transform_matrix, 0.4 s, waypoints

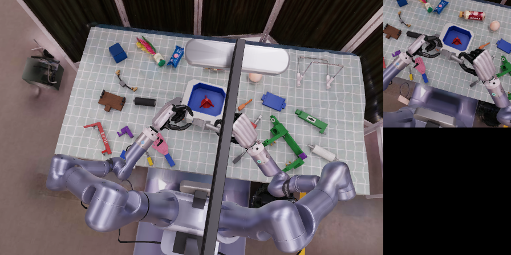R 287 -30 304, -13 95 -28, 41 31 86, 18, tips -27 95 109, -46 111 134, -41 79 80, -55 82 68, -71 77 58. L 316 59 268, -10 -99 6, 89 -6 46, 26, tips 9 101 120, 30 119 148, 33 77 94, 46 80 80, 63 78 73. Camera 20 15 1177, 28 4 -96, 14 -99 0
right matrix: -0.902 0.411 -0.130 0.287 0.004 0.311 0.950 -0.030 0.431 0.857 -0.282 0.304; gripper: 0.018; thumb: -0.027 0.095 0.109; index: -0.046 0.111 0.134; middle: -0.041 0.079 0.080; ring: -0.055 0.082 0.068; little: -0.071 0.077 0.058
left matrix: 0.450 0.888 -0.099 0.316 -0.098 -0.061 -0.993 0.059 -0.888 0.457 0.059 0.268; gripper: 0.026; thumb: 0.009 0.101 0.120; index: 0.030 0.119 0.148; middle: 0.033 0.077 0.094; ring: 0.046 0.080 0.080; little: 0.063 0.078 0.073

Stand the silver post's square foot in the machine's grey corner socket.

right gripper: 0.000
left matrix: 0.460 0.888 -0.012 0.319 0.057 -0.043 -0.997 0.136 -0.886 0.458 -0.070 0.268; gripper: 0.032; thumb: 0.009 0.101 0.119; index: 0.030 0.118 0.148
